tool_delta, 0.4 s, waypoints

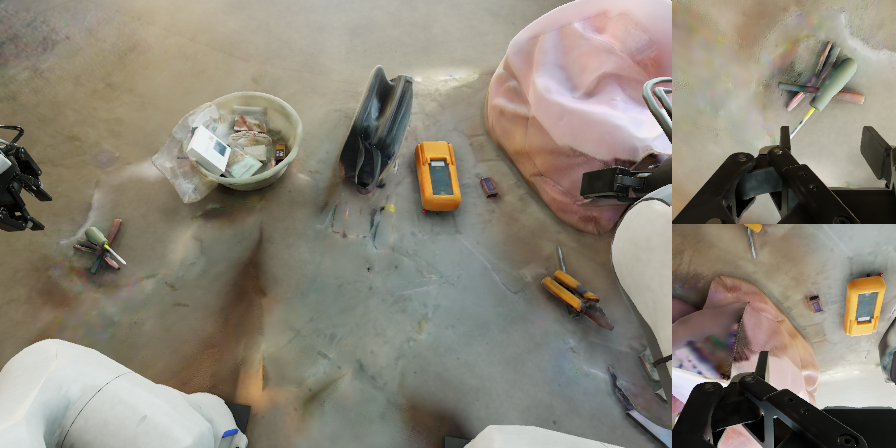R 359 472 294, 5 89 46, -99 -2 16, 87. L -525 642 378, 2 100 0, -8 0 100, 55. Camera 853, -1 88 48, 100 1 0

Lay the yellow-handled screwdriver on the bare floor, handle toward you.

R516458561525521557500 L478512575506486570488
